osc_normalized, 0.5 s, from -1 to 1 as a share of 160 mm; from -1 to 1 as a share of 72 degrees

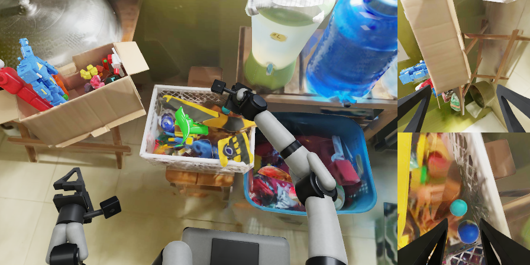R 624 55 457, 32 36 -88, 92 -33 20, 44. L 226 439 685, 85 25 -47, -49 2 -87, 89. Camera 79 67 1388, 40 9 -91, 9 -99 -6

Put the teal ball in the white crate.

[-0.092, -0.105, 0.450, -0.003, 0.000, -0.001, -0.33, 0.000, 0.000, 0.000, 0.000, 0.000, 0.000, -0.98]
